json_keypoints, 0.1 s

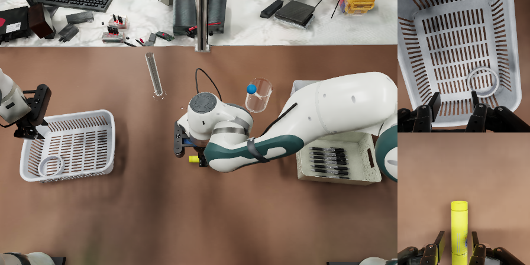R 397 3 30, 0 0 -100, 100 1 0, 41. L 429 541 175, 0 0 -100, -100 -1 0, 47. Camera 8 -1 937, 48 2 -88, 2 -100 -2
{"right": {"points": [397.8, 3.5, 149.6, 366.9, 3.0, 29.8, 427.6, 3.9, 29.5]}, "left": {"points": [428.9, 540.2, 295.0, 395.4, 540.2, 175.0, 462.7, 540.9, 175.1]}}

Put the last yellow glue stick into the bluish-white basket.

{"right": {"points": [398.0, 5.4, 138.8, 368.3, 4.6, 18.7, 428.4, 5.4, 18.9]}, "left": {"points": [428.6, 540.3, 295.1, 394.9, 540.3, 175.0, 462.6, 541.1, 175.1]}}
